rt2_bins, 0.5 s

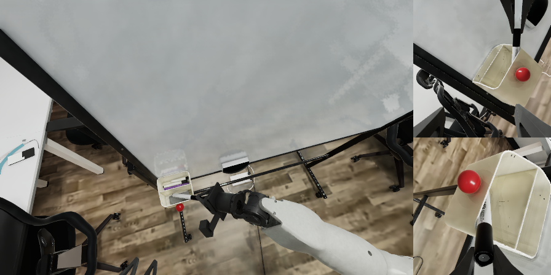R 701 57 986, 35 66 -66, 63 35 69, 16. L 561 242 1023, 84 -54 0, -33 -51 -80, 60. Base. Camera 624 63 1588, 45 -12 -89, -22 -97 2

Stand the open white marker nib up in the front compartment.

0 128 129 130 128 128 128 255 128 128 128 128 128 128 86 128 128 128
